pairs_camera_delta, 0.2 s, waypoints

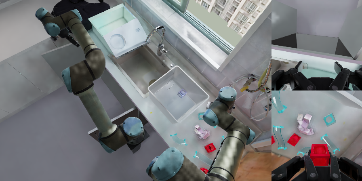R 520 189 1062, 28 56 78, 46 -79 40, 45. L -450 -354 1304, 37 34 86, -63 -59 50, 88. Camera 1928, 0 -42 -91

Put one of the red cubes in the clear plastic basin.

R: position x=-48 y=-117 z=+26 rotation rx=+3.3 ry=-6.9 rz=-21.7 grip=-41 | L: position x=+0 y=+0 z=+0 rotation rx=+0.0 ry=+0.0 rz=-0.1
